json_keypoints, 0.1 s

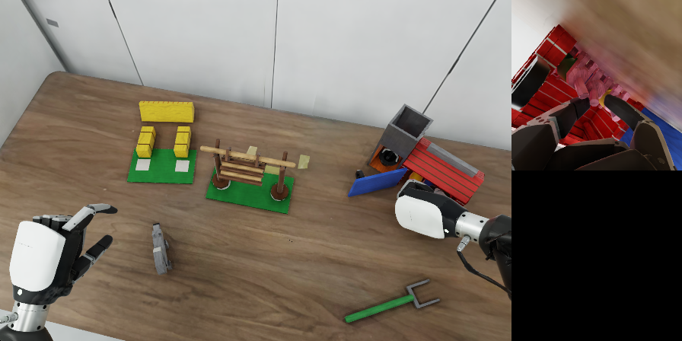R 590 -323 34, 93 -17 -32, -7 79 -61, 14, tips -7 138 176, -5 173 171, -12 129 110, -34 125 105, -51 127 109. L 327 247 165, 64 -48 -60, 64 -11 76, 46, tips 55 122 171, 51 190 164, 41 132 105, 62 129 97, 78 128 96. Camera 169 -42 764, 46 10 -88, 22 -98 0
{"right": {"points": [477.5, -303.2, 71.6, 590.7, -336.8, 44.0, 588.4, -309.7, 23.0], "thumb": [-6.9, 138.5, 175.8], "index": [-4.7, 173.2, 170.7], "middle": [-12.3, 129.2, 110.4], "ring": [-34.0, 124.9, 104.8], "little": [-50.7, 126.9, 108.9]}, "left": {"points": [250.2, 305.0, 237.4, 347.8, 243.8, 190.4, 305.9, 251.0, 140.1], "thumb": [55.1, 122.5, 171.2], "index": [51.0, 189.7, 164.2], "middle": [40.7, 131.6, 105.3], "ring": [62.3, 128.6, 97.4], "little": [77.9, 128.0, 96.0]}}

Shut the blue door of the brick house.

{"right": {"points": [468.0, -300.5, 74.9, 581.2, -337.4, 49.4, 578.6, -305.2, 24.2], "thumb": [-6.8, 138.6, 175.8], "index": [-4.6, 173.1, 170.7]}, "left": {"points": [250.1, 304.9, 237.3, 348.7, 243.5, 191.5, 304.9, 251.1, 138.8], "thumb": [54.9, 123.3, 171.1], "index": [50.8, 189.0, 164.2], "middle": [40.7, 131.6, 105.2], "ring": [62.3, 128.6, 97.3], "little": [77.9, 128.0, 95.8]}}
